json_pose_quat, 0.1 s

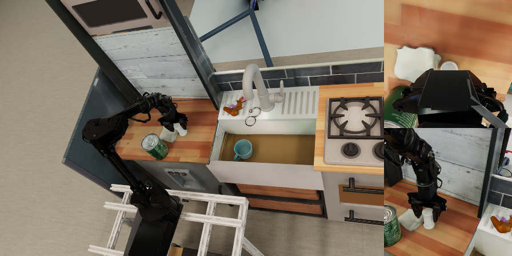R 284 57 42, 1 -1 -100, 27 -96 1, 39. Camera -152 -516 860, 41 49 -77, 31 -87 -38
{"arm": {"position": [0.284, 0.057, 0.042], "rotation": [0.004, 0.990, 0.139, 0.002], "gripper": 0.039}}

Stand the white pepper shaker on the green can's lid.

{"arm": {"gripper": 0.026}}
